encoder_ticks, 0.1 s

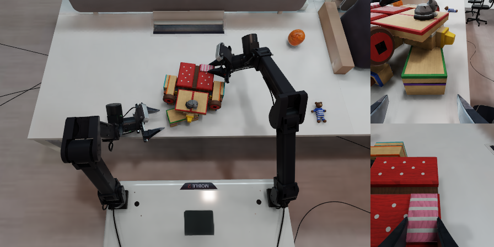R joints 11 139 123 -44 -55 -55, 526 -67 104, 13 86 -50, 99 -16 -2, 35. L joints 3 105 33 24 71 48, 314 157 41, 26 -93 -26, -96 -27 1, 82. Camera -42 57 907, 36 -1 -93, -1 -100 1
2168,3631,3452,1547,1427,1420,35,2077,3240,2425,2319,2854,2596,82

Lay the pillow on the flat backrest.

2168,3628,3452,1539,1426,1421,0,2077,3240,2425,2319,2854,2596,83
